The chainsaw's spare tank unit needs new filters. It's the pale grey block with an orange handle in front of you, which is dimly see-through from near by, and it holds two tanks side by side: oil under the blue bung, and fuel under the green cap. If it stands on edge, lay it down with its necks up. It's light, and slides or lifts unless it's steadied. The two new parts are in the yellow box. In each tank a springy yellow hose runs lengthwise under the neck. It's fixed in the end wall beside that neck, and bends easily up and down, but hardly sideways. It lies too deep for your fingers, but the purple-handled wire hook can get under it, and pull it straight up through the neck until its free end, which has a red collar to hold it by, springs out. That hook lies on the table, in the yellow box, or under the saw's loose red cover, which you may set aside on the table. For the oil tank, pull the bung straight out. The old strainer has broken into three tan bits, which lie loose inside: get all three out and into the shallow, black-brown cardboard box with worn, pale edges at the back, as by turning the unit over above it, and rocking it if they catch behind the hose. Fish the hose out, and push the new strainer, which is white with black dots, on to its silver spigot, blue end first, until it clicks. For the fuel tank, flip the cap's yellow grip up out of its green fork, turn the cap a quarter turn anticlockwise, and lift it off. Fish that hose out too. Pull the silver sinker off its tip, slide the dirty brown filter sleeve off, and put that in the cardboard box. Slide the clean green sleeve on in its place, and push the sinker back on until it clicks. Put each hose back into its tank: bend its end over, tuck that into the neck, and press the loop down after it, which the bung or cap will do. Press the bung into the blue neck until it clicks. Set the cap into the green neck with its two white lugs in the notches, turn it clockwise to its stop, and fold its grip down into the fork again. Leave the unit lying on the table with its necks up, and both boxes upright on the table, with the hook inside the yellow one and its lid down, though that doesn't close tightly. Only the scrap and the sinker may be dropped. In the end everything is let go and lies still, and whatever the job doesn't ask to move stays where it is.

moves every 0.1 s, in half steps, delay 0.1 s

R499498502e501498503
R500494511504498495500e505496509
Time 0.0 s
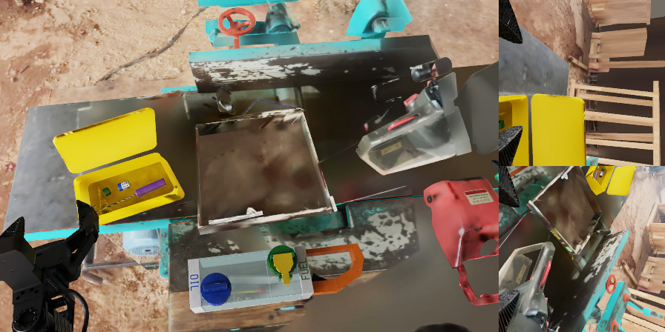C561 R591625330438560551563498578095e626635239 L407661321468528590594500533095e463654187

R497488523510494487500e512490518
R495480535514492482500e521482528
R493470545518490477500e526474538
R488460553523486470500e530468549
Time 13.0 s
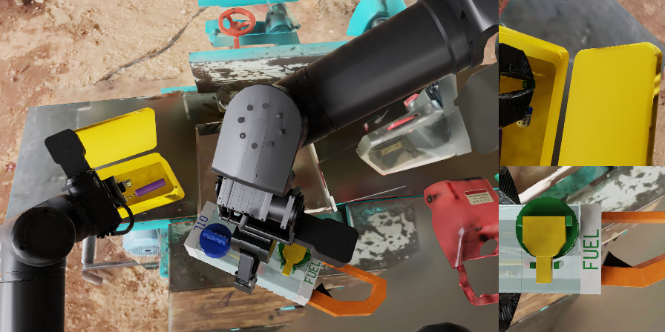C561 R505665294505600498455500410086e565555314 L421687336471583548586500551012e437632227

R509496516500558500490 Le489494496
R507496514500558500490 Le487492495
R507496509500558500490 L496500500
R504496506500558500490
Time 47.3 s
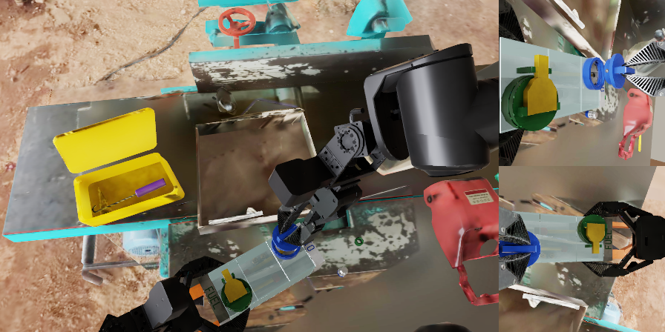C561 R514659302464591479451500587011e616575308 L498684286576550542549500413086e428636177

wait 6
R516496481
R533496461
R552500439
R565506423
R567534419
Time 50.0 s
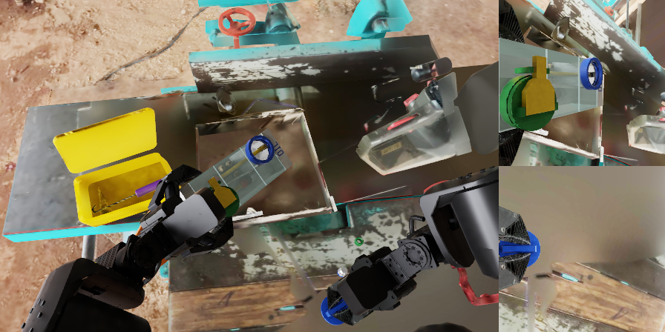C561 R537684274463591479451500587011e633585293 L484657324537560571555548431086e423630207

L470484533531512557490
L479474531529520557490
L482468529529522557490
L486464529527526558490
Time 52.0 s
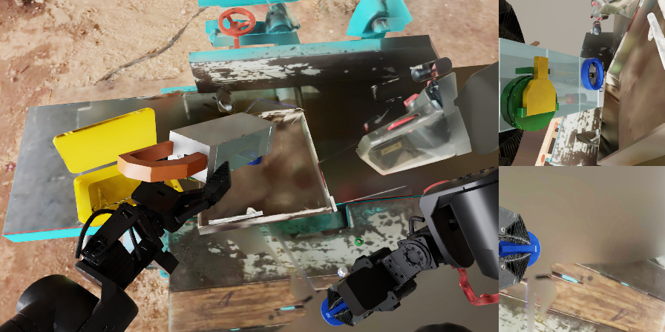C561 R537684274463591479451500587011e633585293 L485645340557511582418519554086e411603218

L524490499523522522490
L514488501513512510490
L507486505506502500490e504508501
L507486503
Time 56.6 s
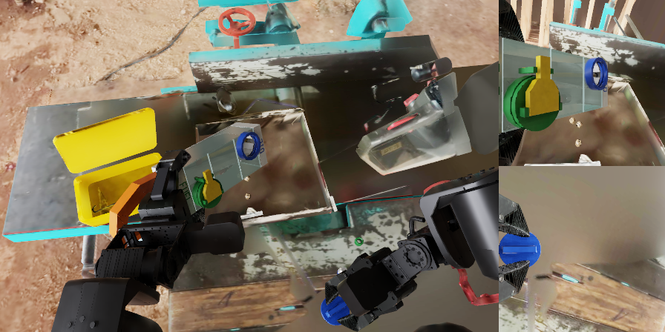C561 R538684274463591479451500587031e633585293 L475655331518556581520578441086e418623210

L560496468474492440490
L567488466472498440490
L574480465473504438490
L570480465472504440490
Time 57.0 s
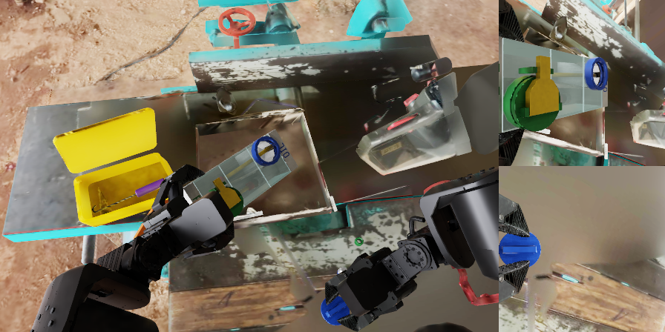C561 R538684274464591479451500587031e633585293 L488657322542561567555541427086e426633206

L562492447473506444490
L558500429473510444490
R500480500 L526522407484514466490
R500460500 L496536397497516486490
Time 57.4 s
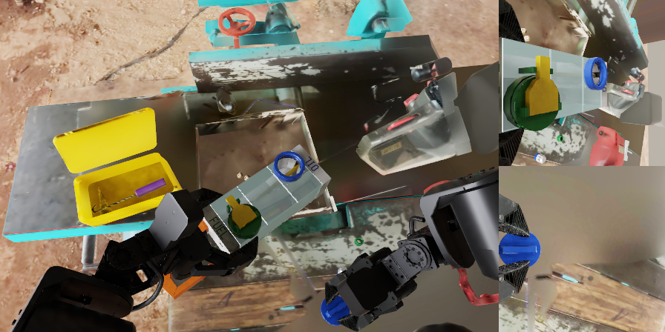C561 R538684274464591479451500587031e633585293 L499656311566554553560504420086e432640202

R482432508501512498500 L483552392500516496490
R469414513501524496500 L488556394501518498490
R434418530504542491500 L497566432501512498490
R412434538501560486500 L502574467501506498490
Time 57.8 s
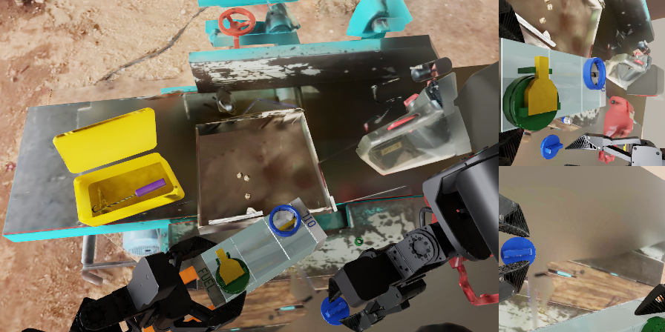C561 R537673273465591480460505591031e632581295 L496665291574551544551500414086e428637180

R398436539498576478500e339448608 L510572487
R388430539496588473500e328438597 L514566493
R381434545496600466500e319432583 L515544495
R383444550496606462500e319434566 L515526495
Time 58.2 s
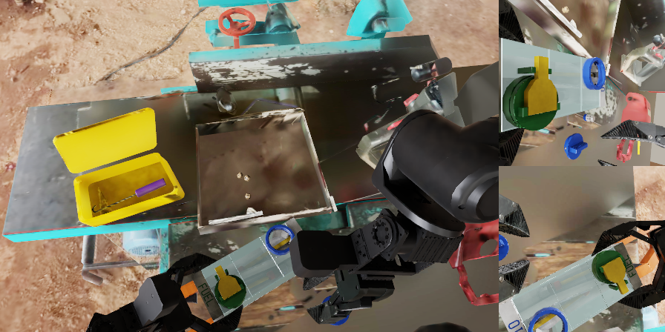C561 R521663276465593490497510599031e611575309 L494681287574551543550500413086e430637175

R389466553495608457500e322444548 L514512497
R397486549497602458500e330462532 L514510497
R405502540496586466500e351484516 L512508496
R411508523496570477500 L511508494
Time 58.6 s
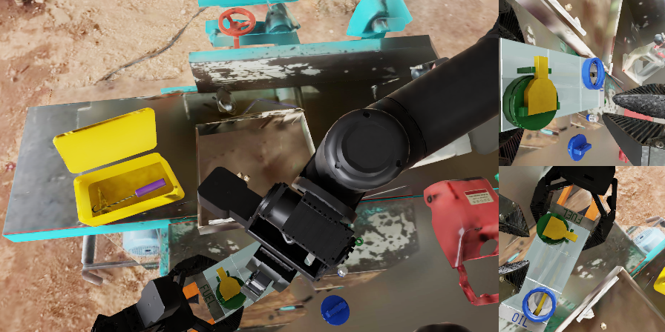C561 R500657285485599503562507578031e584568317 L495683287575550543550500413086e431638175

R429508515496554483500 L509508493
R445506508496540488500 L509508493
R471504503498520493500e466526499 L509508493
R488504497e489518500 L509508493
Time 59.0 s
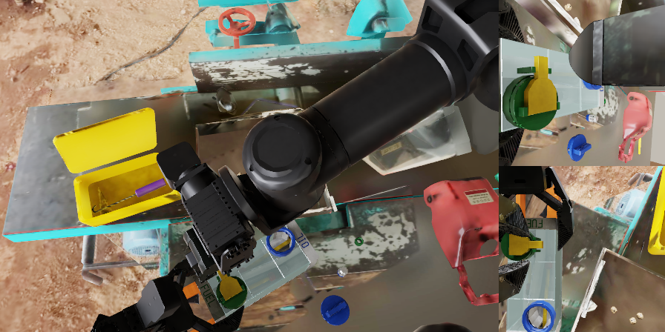C561 R488658289498600503586500550031e567569318 L495683287575550543550500413086e431638175

R499504497 L509508493
L509508493
L509508493
L509508493
L509508493
L509508493
R494502504 L509508493
R491502507500498500500 L509508493
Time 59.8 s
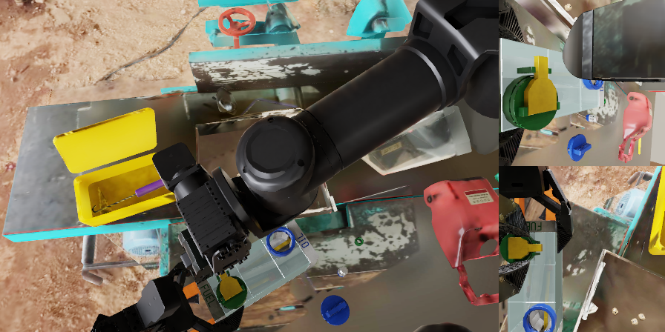C561 R487658289498600503587500550031e565571318 L495683287575550543550500413086e431638175

R492500503 L509508493
Re502512501 L509508493
Re502512501 L509508493
L509508493
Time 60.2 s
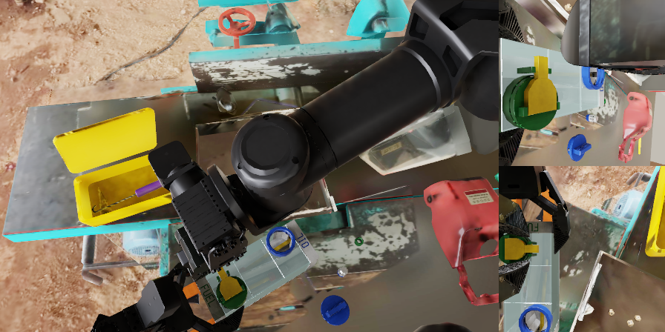C561 R486658289498600503586500551031e565572318 L495683287575550543550500413086e431638175

L509508493
L509508493
L509508493
L509508493
R499514502 L509508493
R501526503 L509508493
R503540499 L509508493
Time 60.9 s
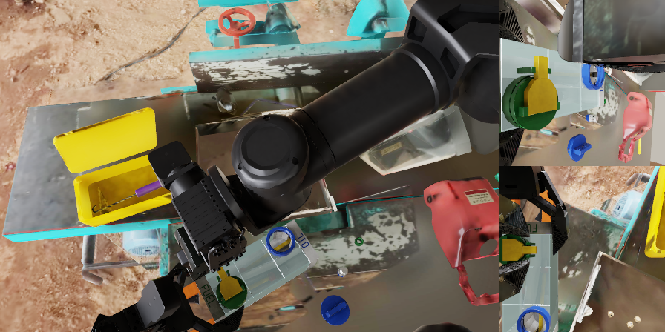C561 R486658290498600503586500550031e565573318 L495683287575550543550500413086e431638175

R503546499 L509508493
R503544499e497538501 L509508493
R503538499e500538500 L509508493
R500528494 L509508493
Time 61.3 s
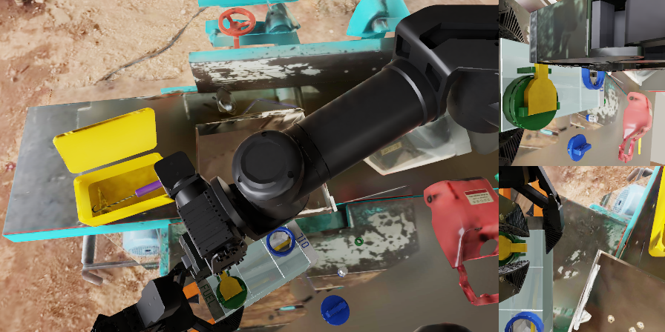C561 R486667290498600504586500550031e564578318 L495683287575550543550501413086e431638175

R500520496 L509508493
R500510496 L509508493
R501506496 L509508493
L509508493
